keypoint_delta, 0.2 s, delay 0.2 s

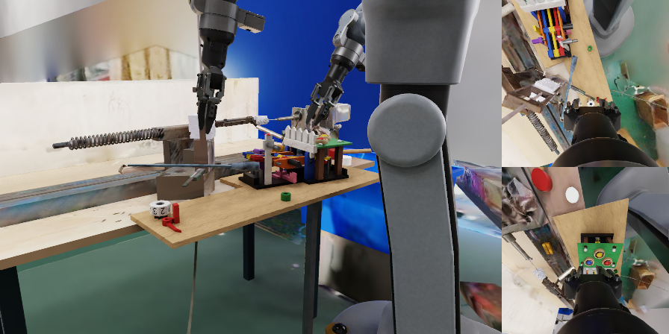R 175 143 1101, -46 86 -23, 47 2 -88, 38. L -96 117 801, -16 98 -8, 34 -2 -94, 60. Camera 307, 0 25 97, 100 0 0

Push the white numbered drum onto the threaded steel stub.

R500500500498500504503500496 L467530485495497490479496494
